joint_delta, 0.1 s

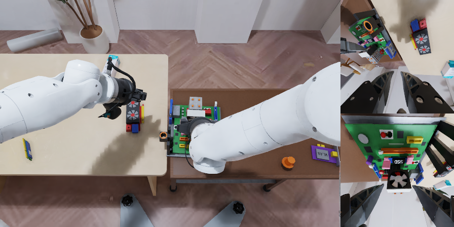R joints 30 -94 -59 -109 -3 33 30, 474 -5 129, 69 4 -73, -1 100 4, 73. L joints -28 -33 47 -99 59 -27 -3, 526 189 198, 48 -41 -78, 37 90 -24, 23. Camera 85 64 814, 51 3 -86, 5 -100 0

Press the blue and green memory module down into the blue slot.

R535552512461502473469499 L493565499442496497424502
